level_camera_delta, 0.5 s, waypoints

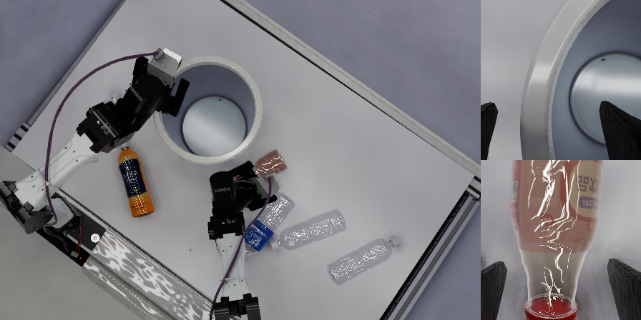R 39 1441 103, 56 59 59, 59 22 -78, 73. L -170 1215 307, 37 62 70, 87 3 -49, 73. Camera 1492, 0 99 10, 100 0 0

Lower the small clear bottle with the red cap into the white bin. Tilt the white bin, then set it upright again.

R498527504501498497499 L502519508496500499499
